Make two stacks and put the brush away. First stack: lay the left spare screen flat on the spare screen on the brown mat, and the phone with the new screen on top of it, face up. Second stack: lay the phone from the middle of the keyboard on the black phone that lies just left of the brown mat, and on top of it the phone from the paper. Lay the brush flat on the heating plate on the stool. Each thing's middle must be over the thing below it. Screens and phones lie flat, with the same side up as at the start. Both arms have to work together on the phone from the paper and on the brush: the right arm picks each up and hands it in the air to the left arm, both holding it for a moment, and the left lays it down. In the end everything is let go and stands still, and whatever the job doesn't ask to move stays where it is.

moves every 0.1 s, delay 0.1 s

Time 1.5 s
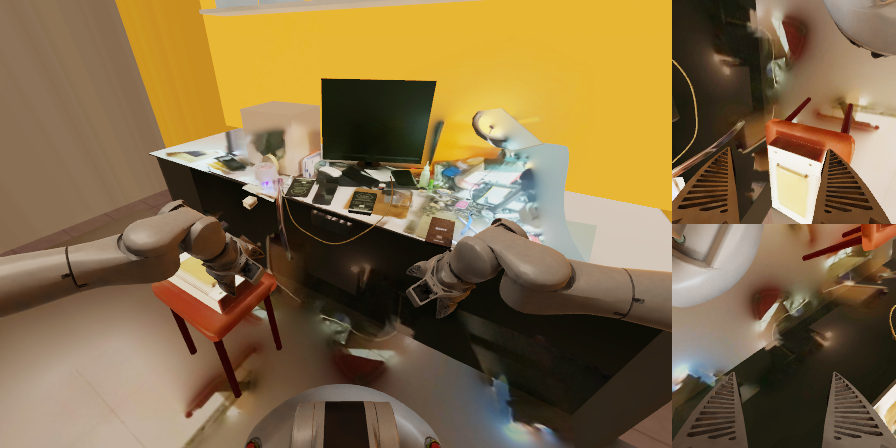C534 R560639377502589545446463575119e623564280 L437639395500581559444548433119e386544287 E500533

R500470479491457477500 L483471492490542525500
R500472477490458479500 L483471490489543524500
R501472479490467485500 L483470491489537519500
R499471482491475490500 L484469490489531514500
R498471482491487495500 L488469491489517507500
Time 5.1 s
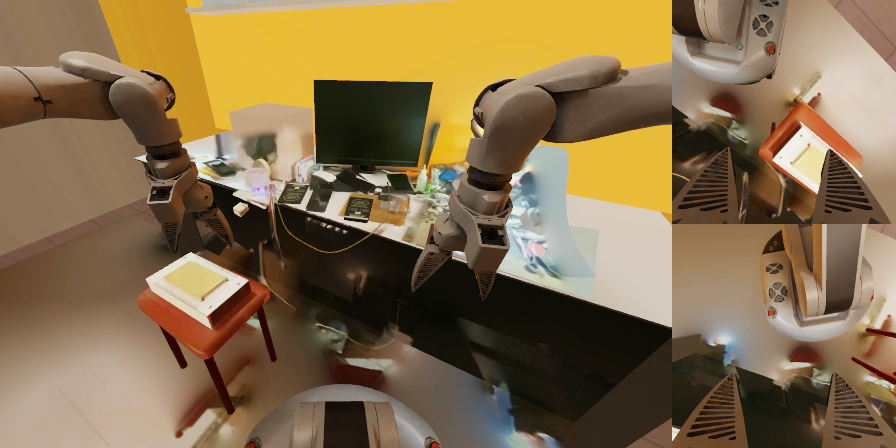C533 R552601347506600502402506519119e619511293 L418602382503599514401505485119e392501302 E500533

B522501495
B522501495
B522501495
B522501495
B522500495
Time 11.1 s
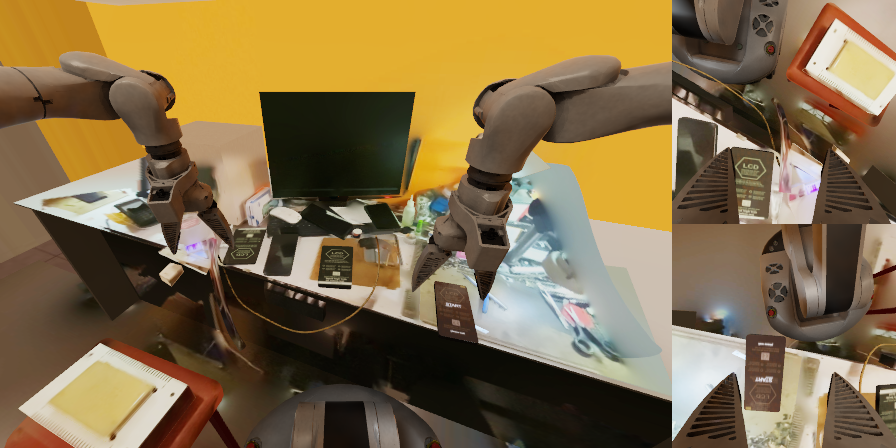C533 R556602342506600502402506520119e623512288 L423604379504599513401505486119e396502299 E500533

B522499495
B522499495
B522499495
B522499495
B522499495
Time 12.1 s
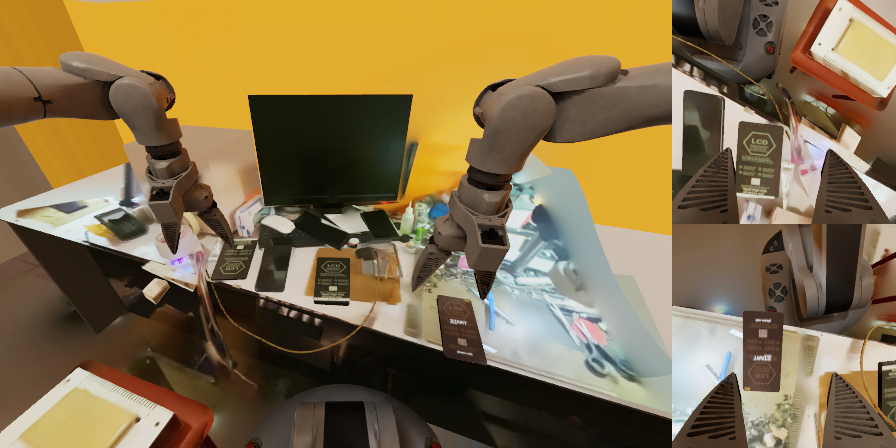C533 R556604346506600502402506518119e624514293 L422606380503599514401505484119e397504299 E500533

B522499495
B522499495
B522499495
B522499495
B522499495
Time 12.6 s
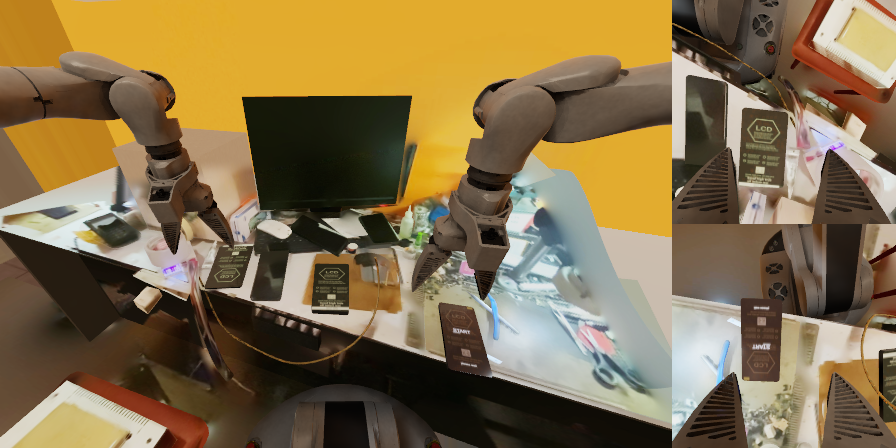C534 R556602345506600502402506520119e622513291 L422604381503599514401505486119e396503300 E500533

B522499495
B522499495
B522499495
B522499495
B522499494
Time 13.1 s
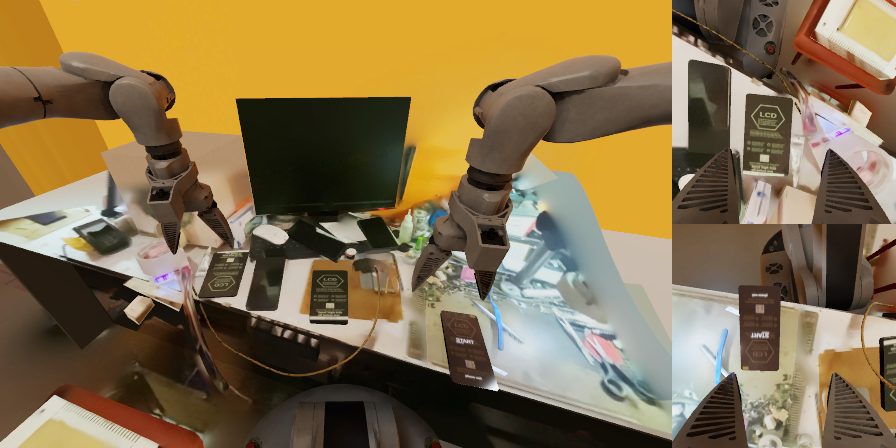C533 R555603347506600502402506519119e622514294 L421605382503599514401505485119e396504302 E500533

B522499494
B522499495
B517499496
B512499498
B508499499
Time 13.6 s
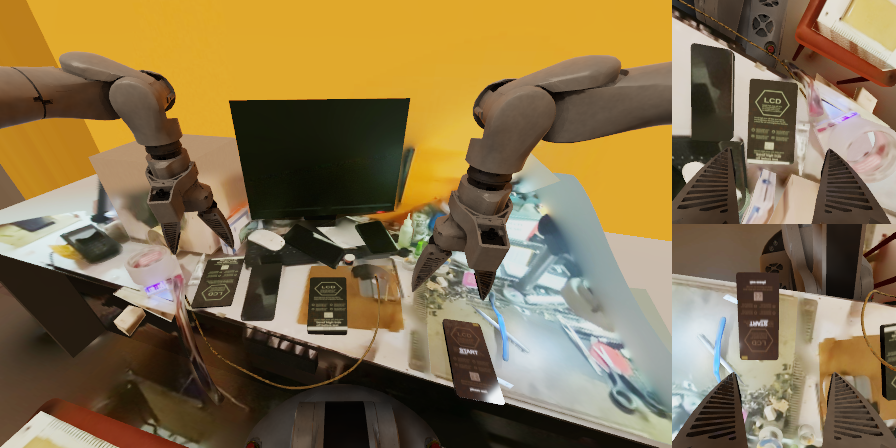C534 R554602346506600502402506518119e622512293 L420604380503599514401505484119e395502300 E500533

hold
hold
hold
hold
hold
L503507497498501500481
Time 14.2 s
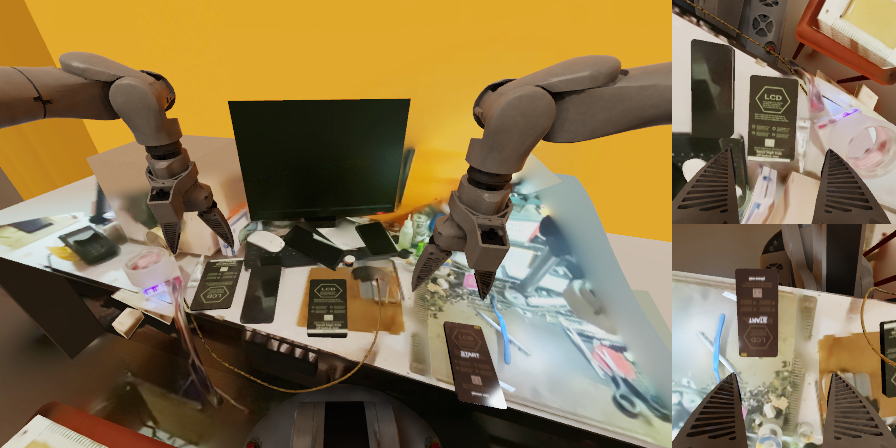C534 R554602346506600502402506518119e622512293 L420604380503599514401505484119e395502300 E500533

L506514494497502499481
L508520491497502499494
L507522491497502500500e505497505
L507523492497502500500e507495506
L507515499500503500500
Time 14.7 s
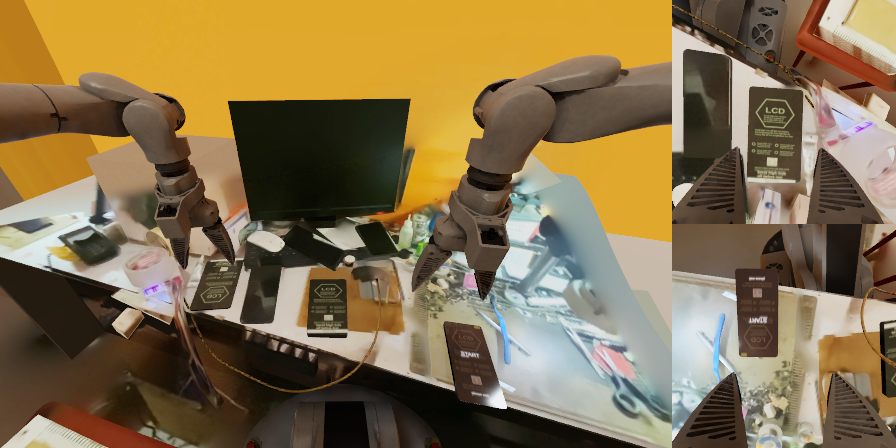C534 R554602346506600502402506518119e622512293 L423613376505600508401506486099e397504302 E500533

L505516499
L504518496499501500500
L502517498e507499506
L501516500e508497506
L500503505
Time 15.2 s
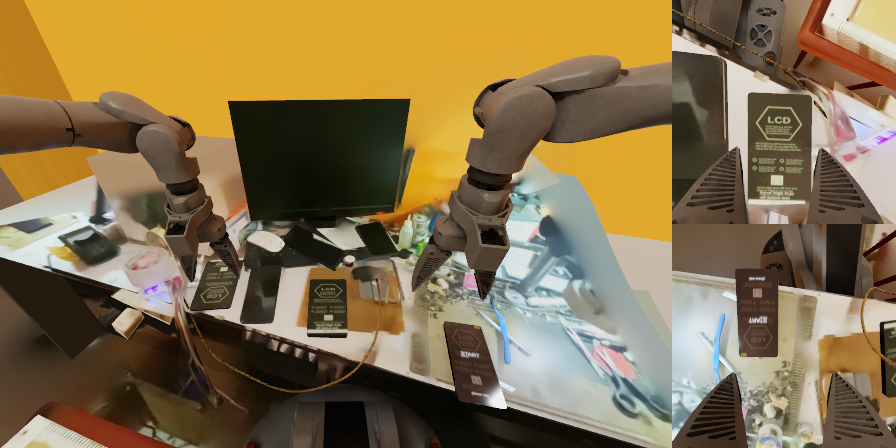C534 R554602346506600502402506518119e622512293 L425622374505600507401506489099e398504304 E500533

L500499503
hold
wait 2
L499501496
L500501492
L500502489
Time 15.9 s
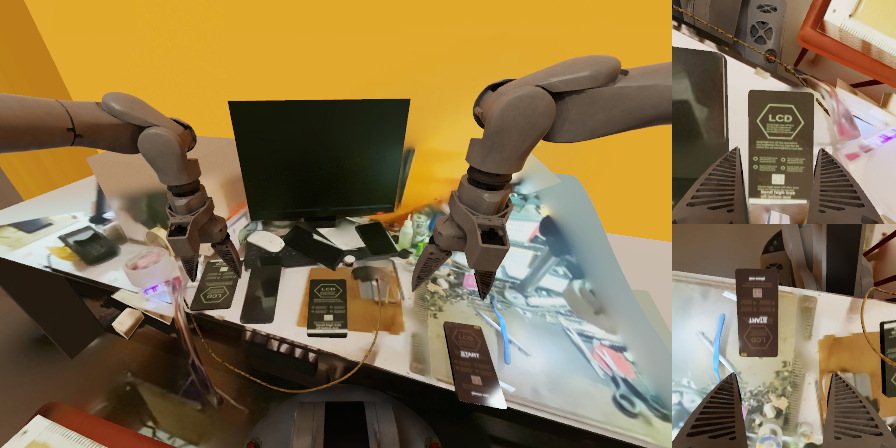C534 R554602346506600502402506518119e622512293 L425622374505600508401506489099e398503304 E500533

L500501489
L499504491
L499506494e500496499
L500507496e503496502
L502501503
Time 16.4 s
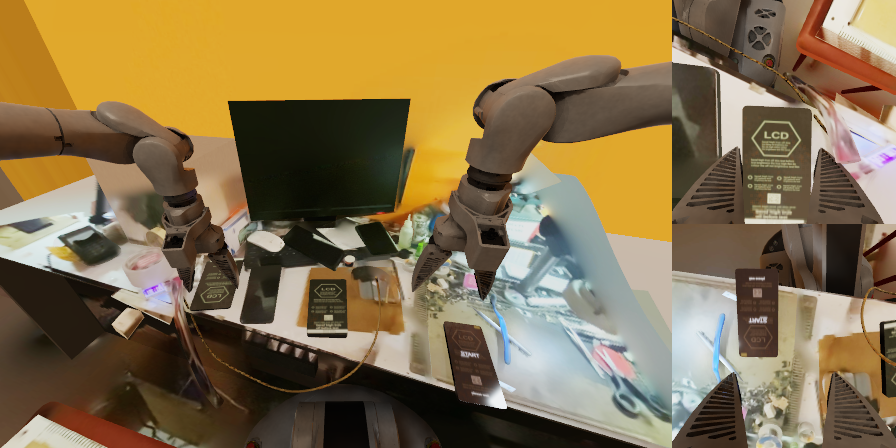C534 R554602346506600502402506518119e622512293 L424625370505600507401505488099e396503301 E500533

L502503502
L501505500
L500504499
L500502499
L500501499499499500494
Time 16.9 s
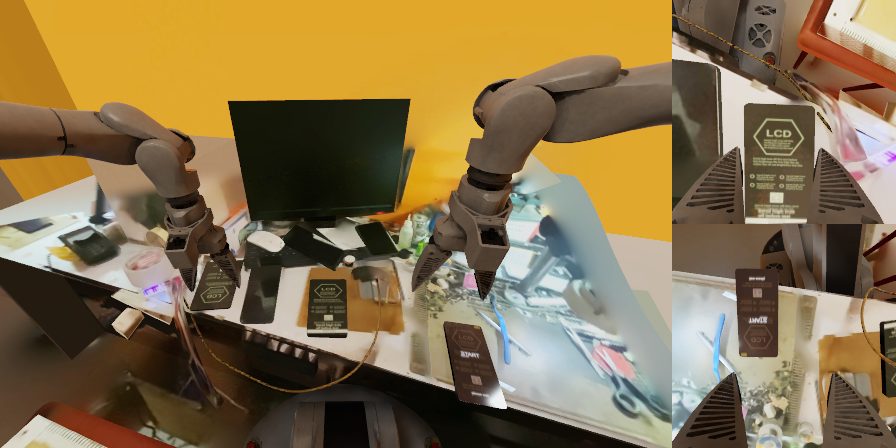C534 R554602346506600502402506518119e622512293 L425626371505600508401505489099e397503301 E500533

L500501499499499500494
L501501498499499500488
L501501498500500500488
L500501499500500500488
L500500499500500500494
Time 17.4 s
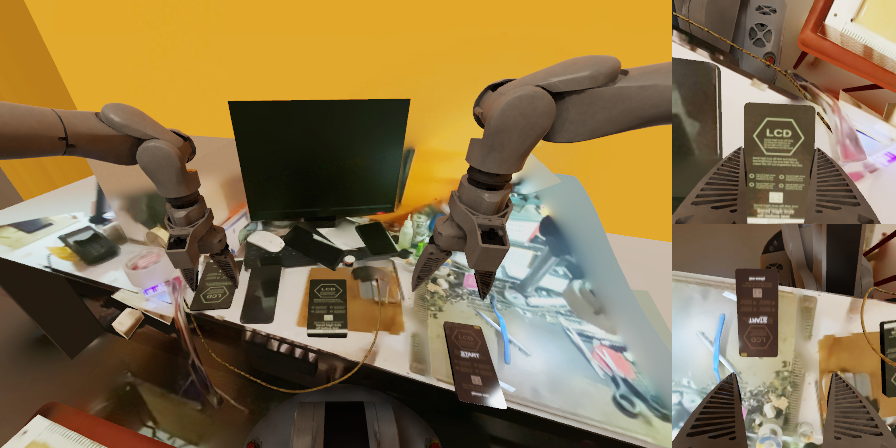C534 R554602346506600502402506518119e622512293 L425626371504600508401505488089e397503302 E500533

L500500499499500500494
L500499499499500500494
L500498499500500500504
L499491499
L498484499
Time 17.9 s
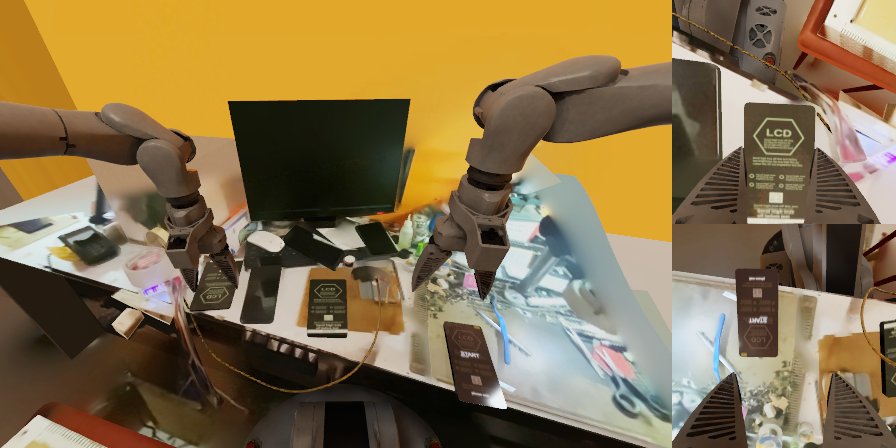C534 R554602346506600502402506518119e622512293 L425626370504600507401505488089e397503302 E500533

L504478499
L510475499
L524478497
L535483495e510481502
L533488495e512481504
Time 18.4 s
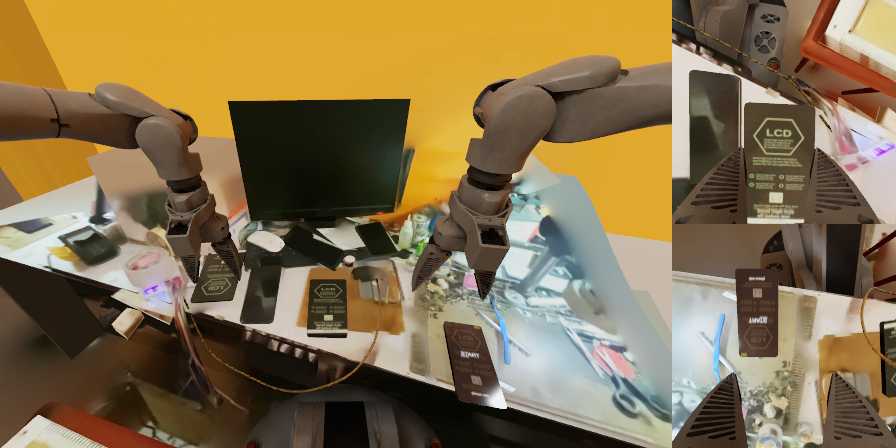C534 R554602346506600502402506518119e622512293 L430617368504600507401505487089e397498300 E500533

L527486501
L515492502
L505497501
L501498501
L501498501
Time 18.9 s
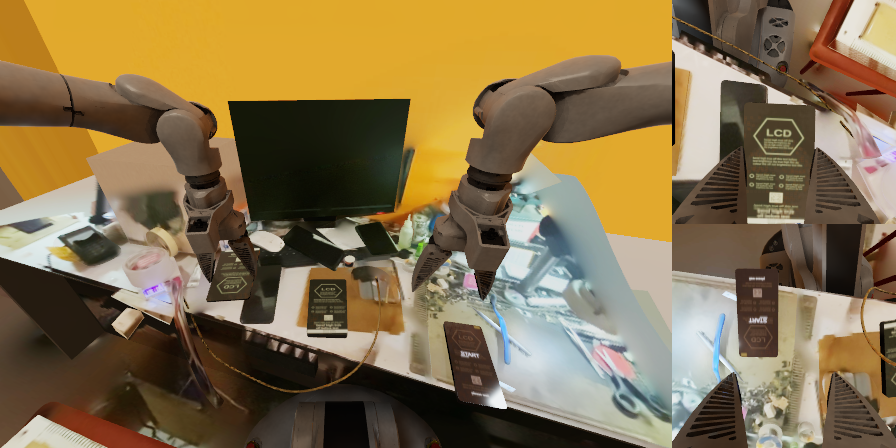C534 R554602346506600502402506518119e622512293 L439614367504600507401505488089e400494301 E500533

L501498500
L501498500
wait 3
L512499497500501500500
L524500493500502500500
L541499488500504500500
L552499485500504500500e522485511
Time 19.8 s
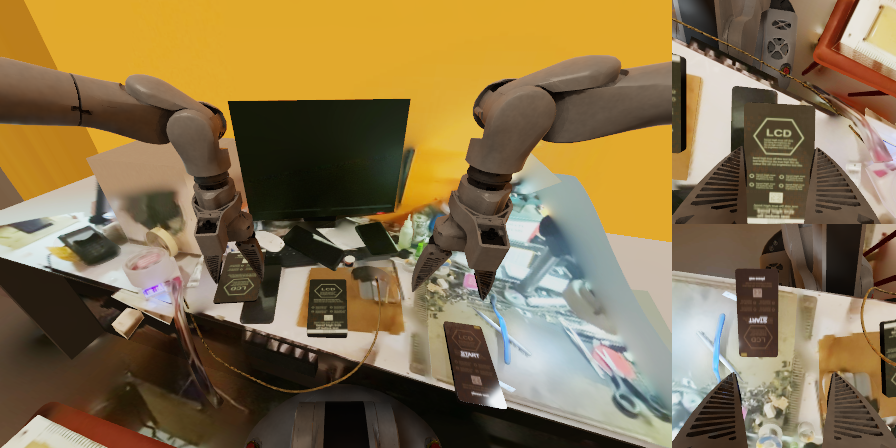C534 R554602346506600502402506518119e622512293 L446614365504600507401505489089e403492303 E500533

L558499484500505500500e529483514
L560497486501506500500
L561498484500506500500
L560500482500505500500
L556503482500505500500
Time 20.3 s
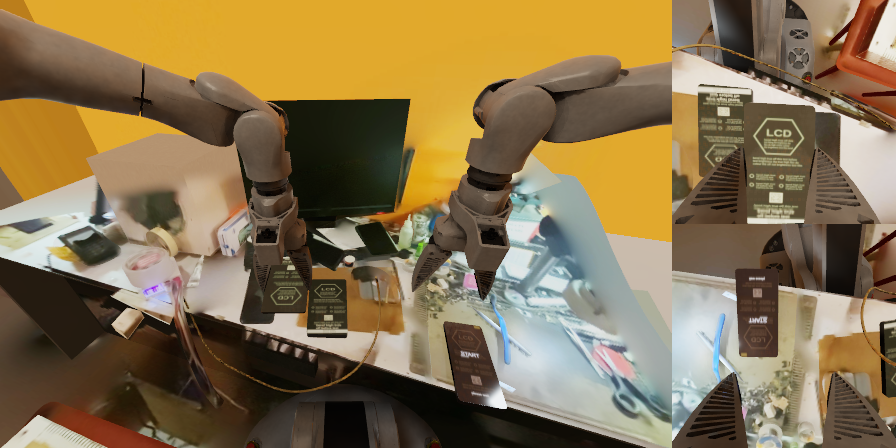C534 R554602346506600502402506518119e622512293 L475613357506600507400506497089e416487309 E500533

L552503482500505500500e542489511
L536511487499503500500e536493509
L522517495501503501500
L510517499
L503514500
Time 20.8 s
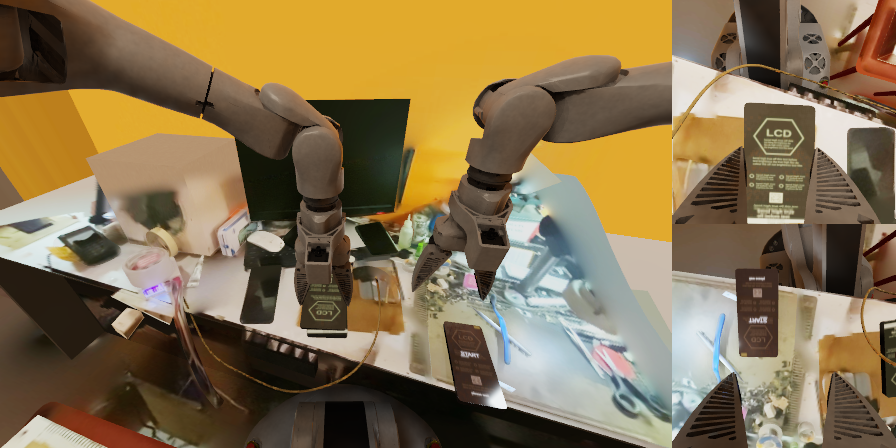C534 R554602346506600502402506518119e622512293 L494617351506600506400506502089e430485314 E500533

L500510501
L500509501
L501506501500500499515e505498500
L501503501500500500515e505497500
L502498503500500500510
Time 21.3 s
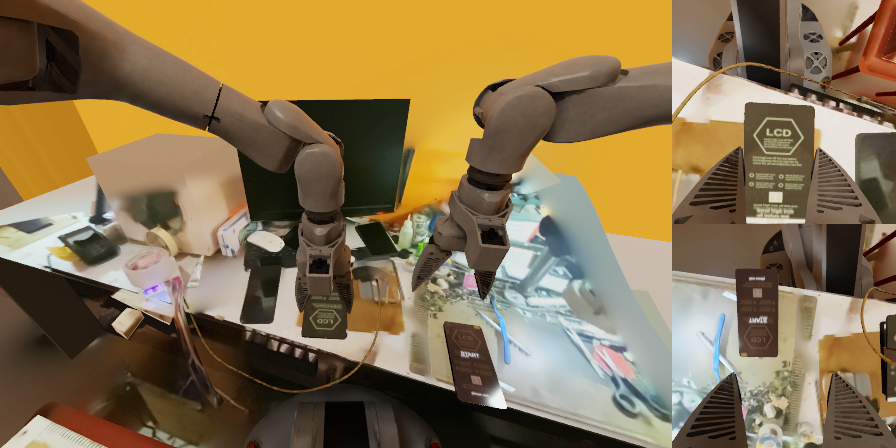C534 R554602346506600502402506518119e622512293 L494622351506600506400505502097e432486315 E500533

L501499501
hold
hold
hold
hold
hold
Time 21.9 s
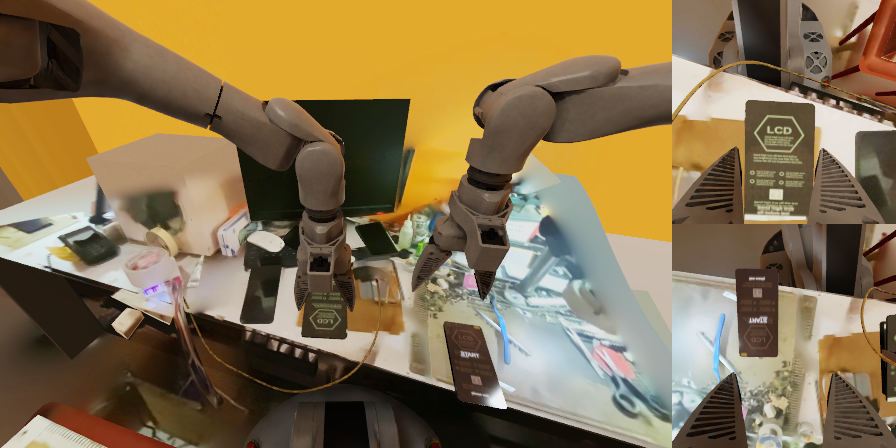C534 R554602346506600502402506518119e622512293 L494621351506600506400505502102e433486315 E500533

hold
hold
R503503493499501500464 L500486501
R505506486498501500464 L500472502
R507508481498500500484 L496472522503490501494
R508508480e508495484 L493479541505481502494
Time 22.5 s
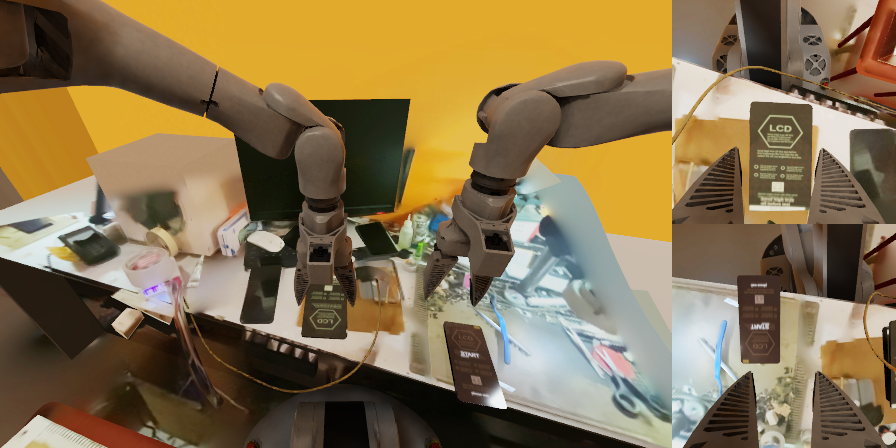C534 R555603342506600500402506519080e623513291 L494615352505600506400505500101e433484314 E500533

R510510475499501500500e510495479 L490487557506474502491
R509505477500501501500 L489492564506471502494
R508508477 L488496566505469503500e533508509
R509511477499500500500 L490497565505469503500e541512510
R507513481e506502483 L490496564506471503500
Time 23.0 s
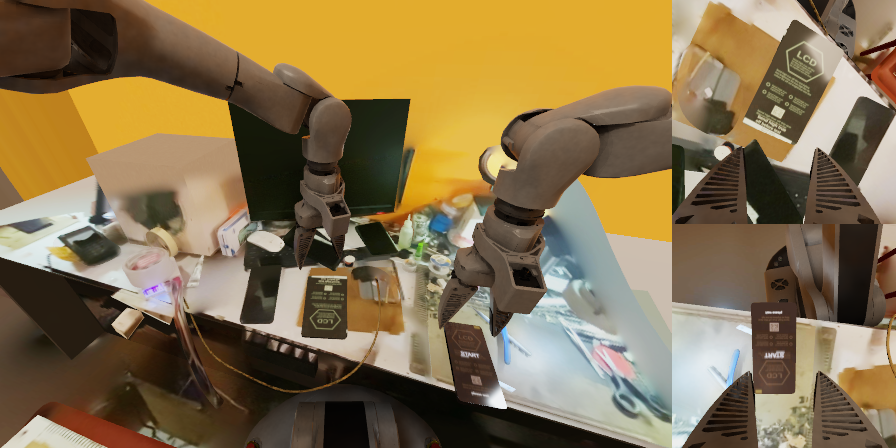C534 R560609330505600497402506519082e628515281 L488609381497599515411504454090e441486316 E500533

R506514485e504498486 L489498559505472503500
R502508496501500501500 L492506545504478502500
R501509497 L495513532503485501500
R501512497 L496518517501492501500e526523503
R500513497e499487503 L497521508500496501500e520518502
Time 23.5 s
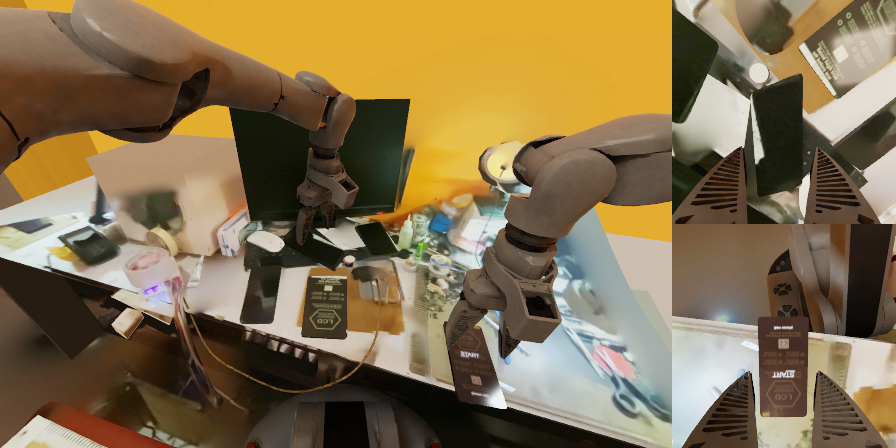C534 R563615324505600496402506519082e630517276 L482611405487597519434506425090e458497321 E500533

R499508497e498485504 L501512503
R502497508 L501505500
R501499504
R501500502
hold
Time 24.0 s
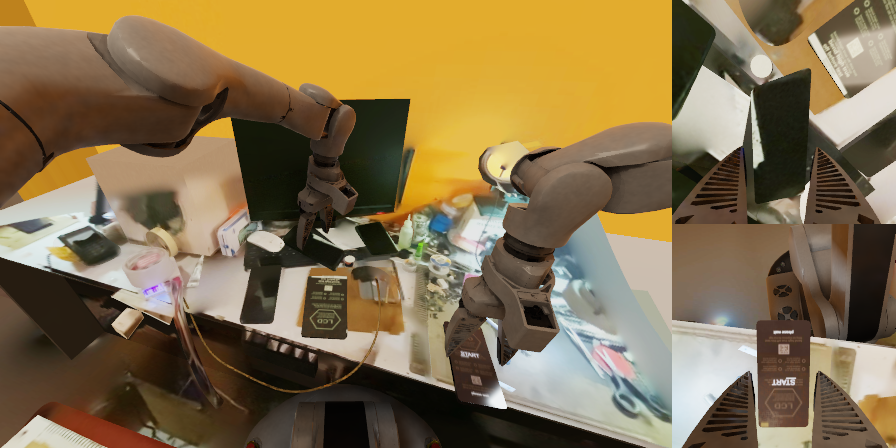C534 R563618323505600496402505519082e629514276 L482615406486597519436505424090e462502322 E500533

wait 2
R500504501 L500504500
R500507501 L499508501
R501509499e497487506 L498510501
R501510499e496483507 L498511501
R502505505 L498510501
R502506502 L498508501e508504499
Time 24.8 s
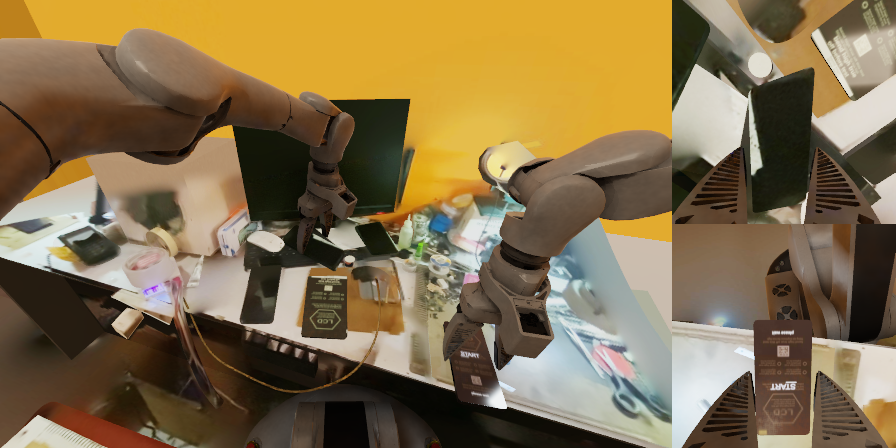C534 R562622323504600496402505519082e629511278 L482619406486597518436506423090e463504322 E500533

R501504500500500499492 L498504502500500500492e508502498
R500502499500501499492 L502498502500501500492
R500501499500500500484 L501499501500501500484
R499500498500500500484 L500500499500500500484
R499500498500500500484 L499500500500500500484
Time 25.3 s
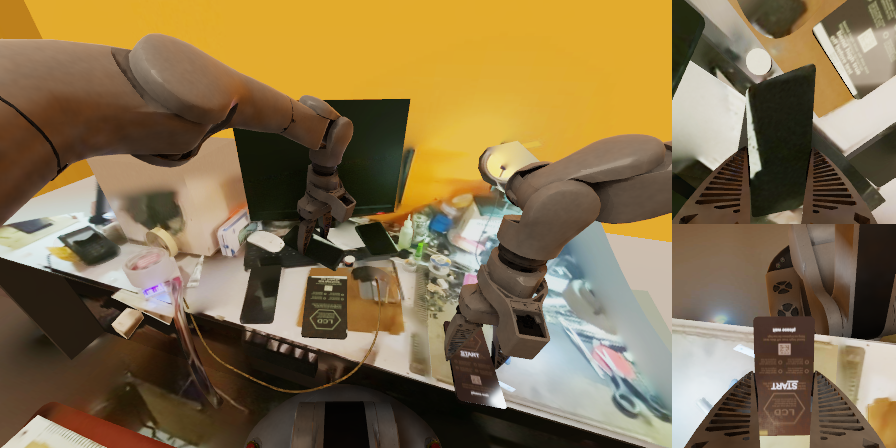C534 R563623324505600497402506520075e628510279 L481621407486597518436505423079e465505322 E500533

R500500499500500500492 L499500500500500500492
R501500499500500500492 L500500500500500500492
R501491499500500500492 L500496499498500498492
R501483499e499488498 L500492499496500496490
R498478500e498484498 L501493494498503497490
